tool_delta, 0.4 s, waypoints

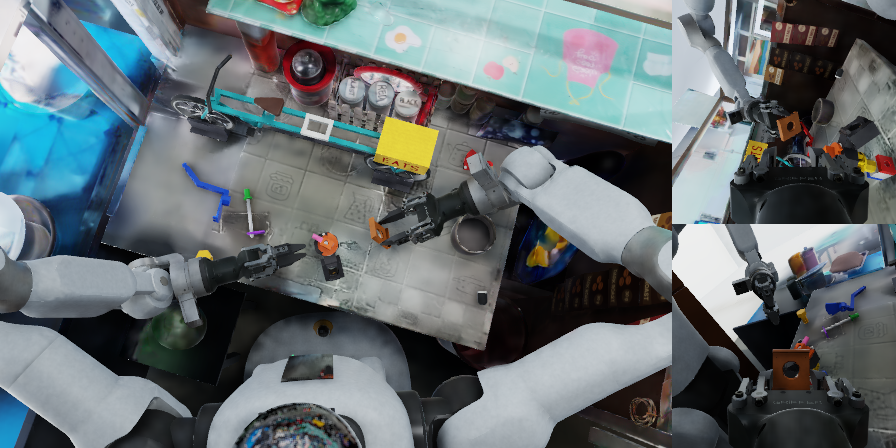R 96 1017 164, -86 42 -29, -7 47 88, 47. L -67 1002 123, 96 11 26, -3 96 -28, 42. Camera 1182, 0 98 18, 100 0 0

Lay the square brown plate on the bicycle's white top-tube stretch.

R532471534518528490487 L515487512519524493530
